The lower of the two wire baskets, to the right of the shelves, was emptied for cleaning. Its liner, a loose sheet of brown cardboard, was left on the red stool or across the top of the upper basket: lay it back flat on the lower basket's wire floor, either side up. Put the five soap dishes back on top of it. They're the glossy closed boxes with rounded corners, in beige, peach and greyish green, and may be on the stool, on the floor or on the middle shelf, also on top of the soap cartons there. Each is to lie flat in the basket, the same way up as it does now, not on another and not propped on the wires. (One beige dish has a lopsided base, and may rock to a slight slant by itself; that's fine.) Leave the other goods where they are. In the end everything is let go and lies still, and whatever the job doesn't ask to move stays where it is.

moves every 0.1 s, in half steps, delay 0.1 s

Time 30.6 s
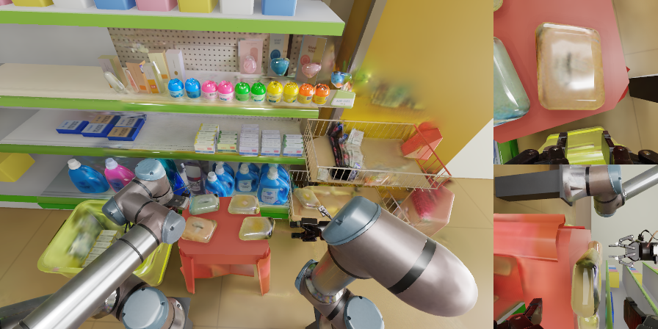C546 R549713355403523512477403503087 L434704356500600500479500402040

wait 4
R494502504500496500490
R488502507500490500490
R473504521500478500490
R460504532500466500490
R446506541500456500500
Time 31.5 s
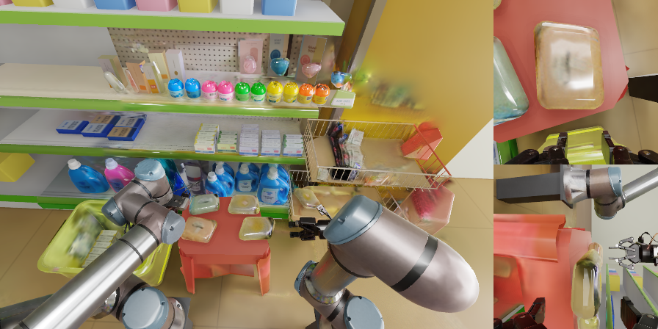C546 R548713356403523508477403502079 L433704356500600500479500402040

R434508547500448500500
R420510536500454500500
R411514525500464500500
R411514512500476500500
R414514500500486500500
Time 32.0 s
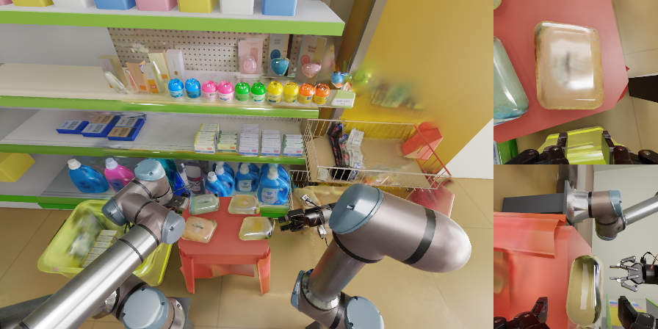C546 R538714361404523486477403497077 L434704356500600500479500402040

R428512494500492500500
R442510493
R460506494
R474504495
R486502497
